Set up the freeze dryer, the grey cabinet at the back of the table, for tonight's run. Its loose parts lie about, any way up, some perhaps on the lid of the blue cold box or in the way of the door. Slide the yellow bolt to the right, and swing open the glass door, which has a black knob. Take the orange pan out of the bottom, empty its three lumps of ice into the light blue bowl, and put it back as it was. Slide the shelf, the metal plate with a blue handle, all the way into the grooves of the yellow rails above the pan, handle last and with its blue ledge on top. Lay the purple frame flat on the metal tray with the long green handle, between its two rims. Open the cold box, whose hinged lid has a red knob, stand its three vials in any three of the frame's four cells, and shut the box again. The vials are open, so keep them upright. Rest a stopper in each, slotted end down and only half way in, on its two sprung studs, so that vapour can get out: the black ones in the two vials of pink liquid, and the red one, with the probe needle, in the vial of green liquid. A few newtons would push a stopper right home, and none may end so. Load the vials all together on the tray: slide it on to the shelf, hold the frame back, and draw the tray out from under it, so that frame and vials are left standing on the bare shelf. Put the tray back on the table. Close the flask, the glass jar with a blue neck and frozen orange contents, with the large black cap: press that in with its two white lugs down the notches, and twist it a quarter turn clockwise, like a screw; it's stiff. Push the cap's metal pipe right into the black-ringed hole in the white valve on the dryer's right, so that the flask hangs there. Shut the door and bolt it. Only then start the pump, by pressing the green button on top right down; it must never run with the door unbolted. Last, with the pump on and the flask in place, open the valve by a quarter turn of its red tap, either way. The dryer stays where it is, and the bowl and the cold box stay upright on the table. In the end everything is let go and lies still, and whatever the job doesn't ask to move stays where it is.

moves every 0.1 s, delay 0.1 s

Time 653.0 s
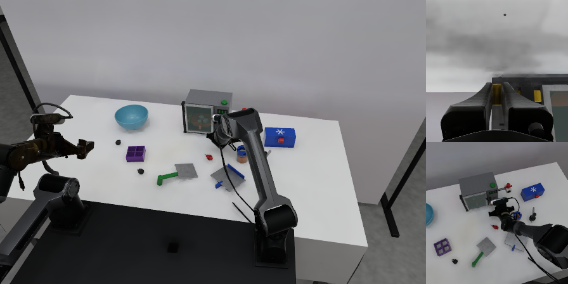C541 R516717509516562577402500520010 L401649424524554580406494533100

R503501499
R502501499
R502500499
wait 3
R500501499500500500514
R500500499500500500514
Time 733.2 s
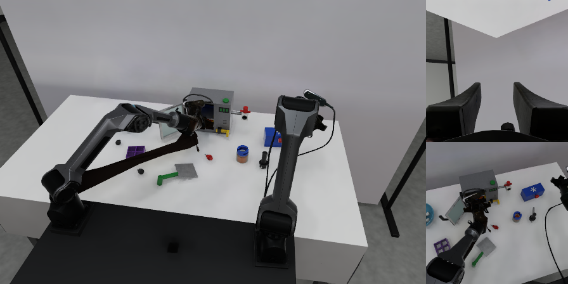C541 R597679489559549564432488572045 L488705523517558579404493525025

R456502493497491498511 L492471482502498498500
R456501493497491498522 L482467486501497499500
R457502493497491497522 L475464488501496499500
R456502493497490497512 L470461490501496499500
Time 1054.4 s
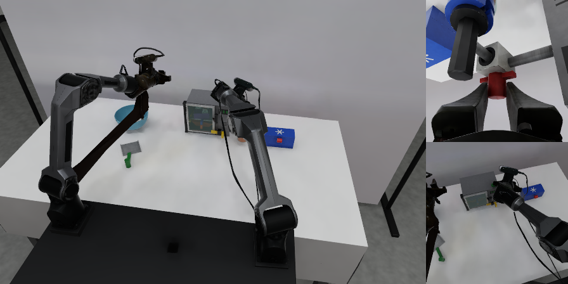C541 R537689518550572549430501571020 L447654539522532592403497524033

R500499499500500500494
R500499499500500500494
R499499499500500500504
hold
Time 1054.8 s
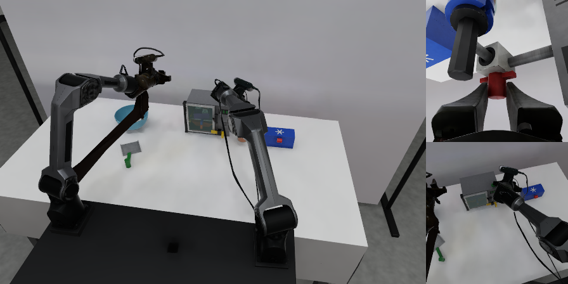C541 R537689518550572549429501571020 L447654539522532592403497524033

hold
R499499500500492500500
R499500500500484499500
R498500501500478499500
R498499501500476500500
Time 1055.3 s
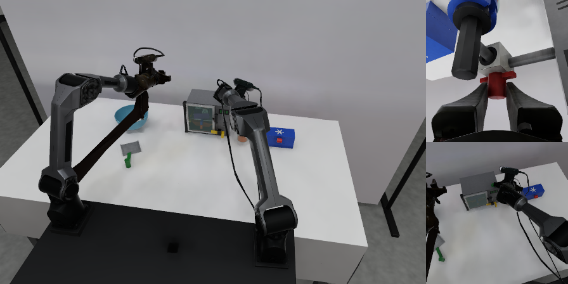C541 R537688518542571556420501560020 L447654539522532592403497524033

R497499501500476500500
R497499501500475499500
R498499501500476500500
R498499501500476500500
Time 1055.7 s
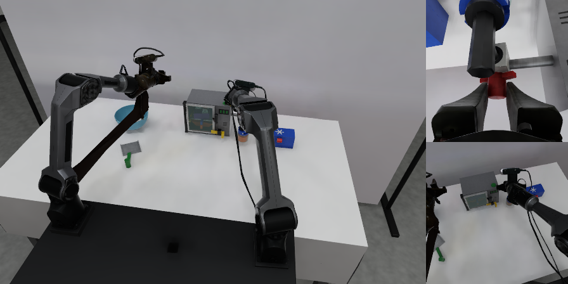C541 R537688519526571565407501536020 L447654539522532592403497524033

R499499500500477499500
R499499500500478499500
R499499500500479499500
R500499500500479499500
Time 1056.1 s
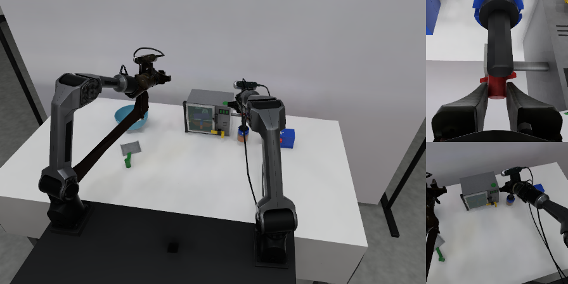C541 R536688519509572569401501512020 L447654539522532592403497524033

R500499500500477499500
R499500499500476499500
R499500499500475499500
R499500499500474500500
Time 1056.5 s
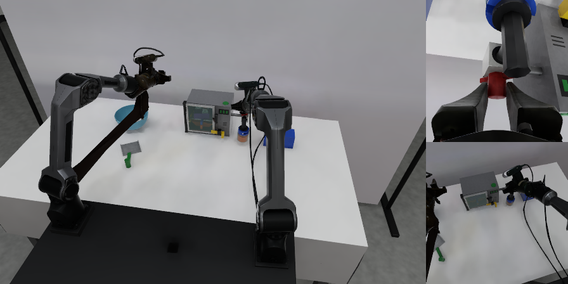C541 R536688519491572569401501487020 L447654539522532592403497524033

R499499499500474500500
R499499499500473500500
R499499499500474500500
R500499500501474500500
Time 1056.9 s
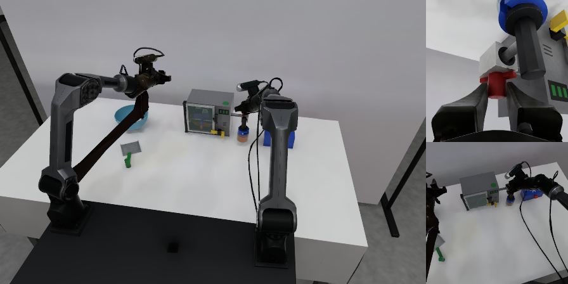C541 R535688519473572564408501460020 L447654539522532592403497524033

R500499499501474499500
R500499499501474500500
R500499499501474500500
R501499499501475500500
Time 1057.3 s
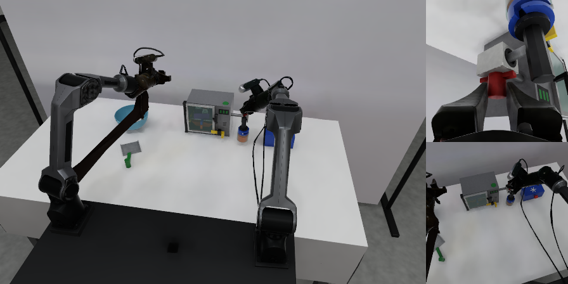C541 R535688519456572553424501436020 L447654539522532592403497524033

R501499499501483500500
R501499499500491500500
R501500499500496500500
R502499500
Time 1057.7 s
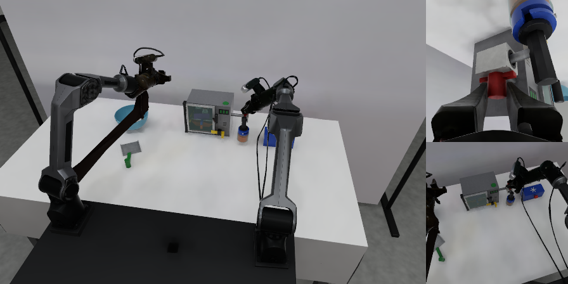C541 R535688519449572547432500426020 L447654539522532592403497524033

R502499500
hold
R502499500
hold
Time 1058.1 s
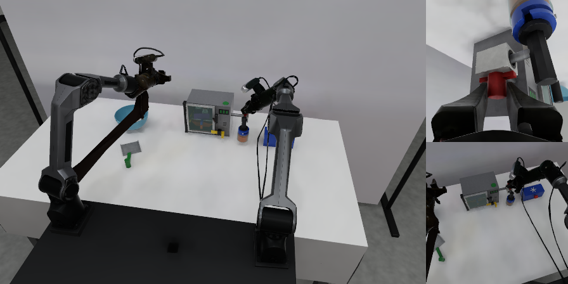C541 R535688519449572546433500426020 L447654539522532592403497524033

hold
hold
hold
hold
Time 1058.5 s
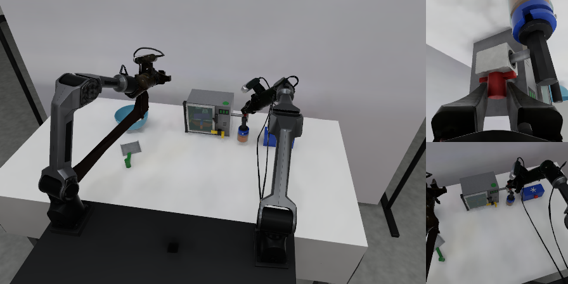C541 R535688519448572546433500425020 L447654539522532592403497524033

hold
hold
R501500501501500500514
R501500501501500500514
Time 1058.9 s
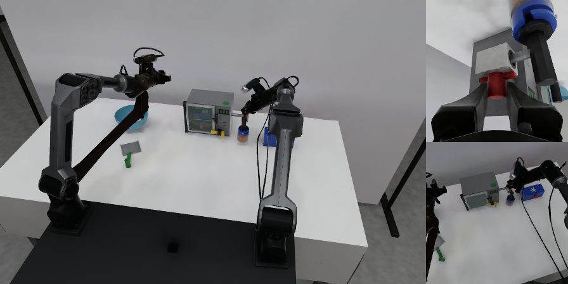C541 R535688519448572546434501425024 L447654539522532592403497524033

R501500501500501500509
R495500501
R492500501
R493500501
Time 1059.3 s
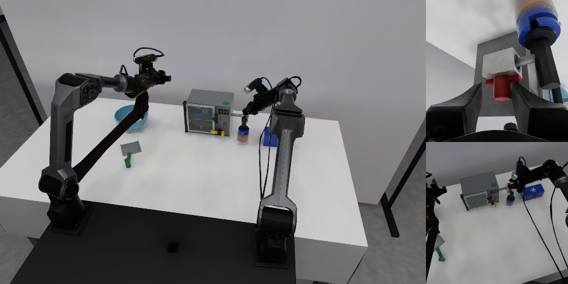C541 R537688519449572547434502425033 L447654539522532592403497524033

R495500501
R496500500
R498500500
hold
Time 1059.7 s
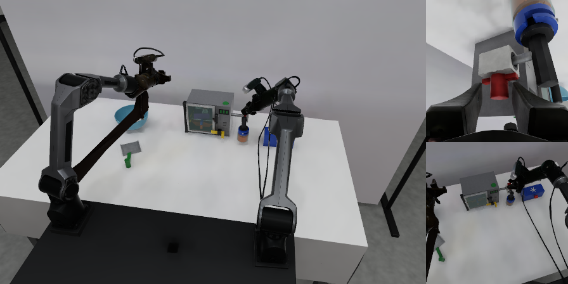C541 R536688519448572546434501425033 L447654539522532592403497524033

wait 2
R504489496
R508478493
R520470490500502500500
R533467488500504500500
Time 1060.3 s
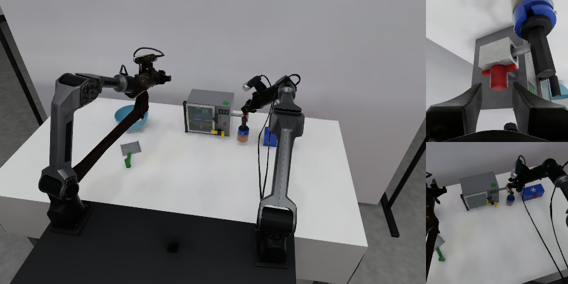C541 R537683518448571548434502425033 L447654539522532592403497524033

R544476489500507500500
R549484491500508500500
R548491493499509500500
R533497494499506500500
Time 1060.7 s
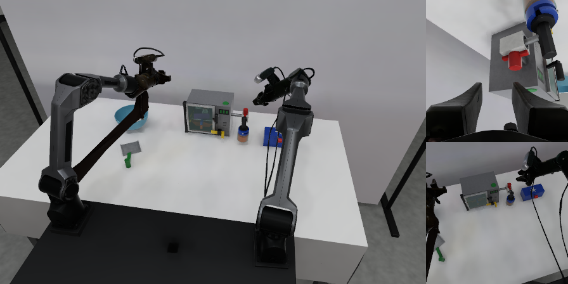C541 R551675516453570553427503432033 L447654539522532592403497524033

R529496495500505500500
R527494495501504500500
R526494495501504500500
R526495496501504500500
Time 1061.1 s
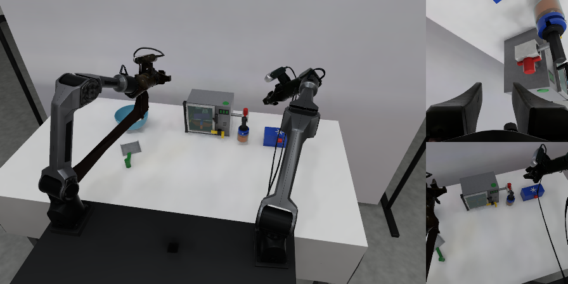C541 R560673515456570556423503436033 L447654539522532592403497524033

R520496496500503500500
R516496497500502500500
R513496497501502500500
R512497498
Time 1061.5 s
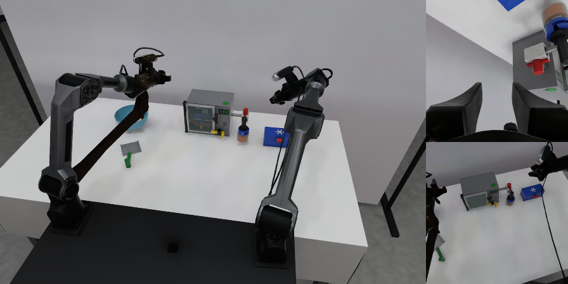C541 R565672515458570558421504439033 L447654539522532592403497524033

R513498498
R512498497500501500500
R512499498500502499500
R510501497
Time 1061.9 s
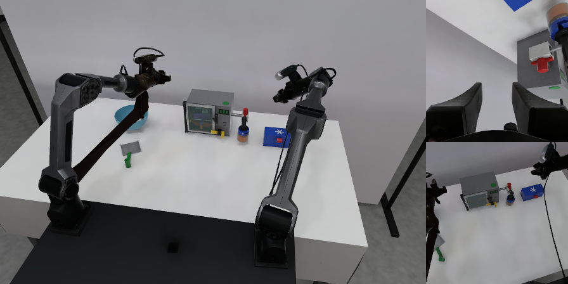C541 R568670515459569560420505440033 L447654539522532592403497524033

R507502498
R505502498
R504501498
R504501498
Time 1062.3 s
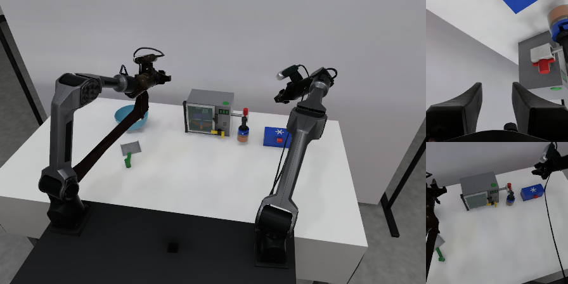C541 R569671515460569560420505440033 L447654539522532592403497524033

R504501498
R504501498
R503501499
hold
hold
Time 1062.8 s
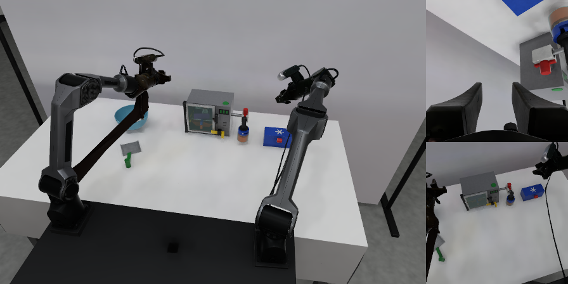C541 R570671514460570560420505441033 L447654539522532592403497524033

hold
hold
hold
hold
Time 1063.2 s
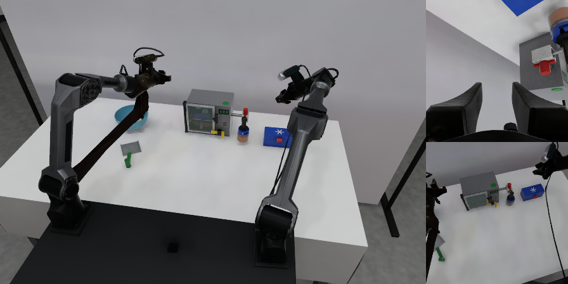C541 R570671514460570560420505441033 L447654539522532592403497524033

hold
hold
hold
hold
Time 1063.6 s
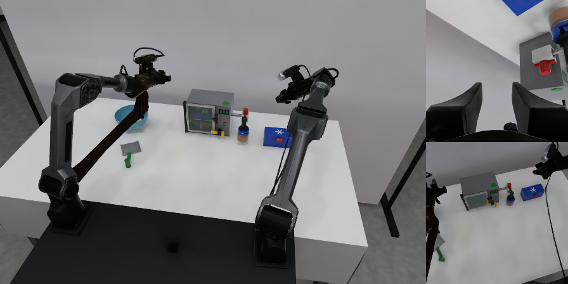C541 R570671514460570560420505441033 L447654539522532592403497524033

hold
hold
hold
hold
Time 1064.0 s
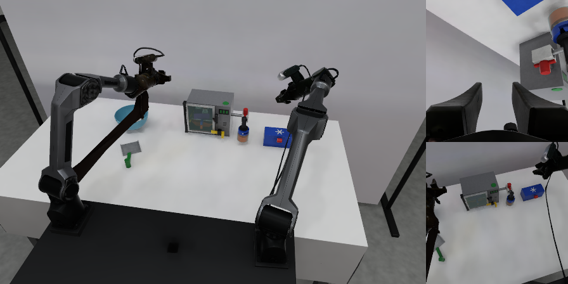C541 R570671514460570560420505441033 L447654539522532592403497524033

done
